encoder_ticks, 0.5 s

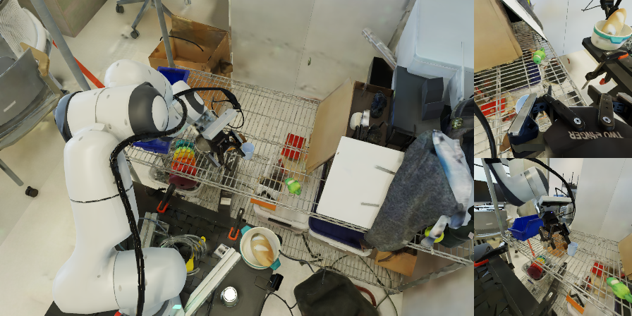R joints 32 43 -18 -109 -34 116 -34, 516 -29 61, -20 -76 -61, -96 27 -1, 76. Camera -24 -260 1096, 47 20 -86, 40 -92 0
2411,2539,1841,807,1657,3372,1658,76

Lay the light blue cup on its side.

2440,2656,1846,973,1612,3326,1592,77
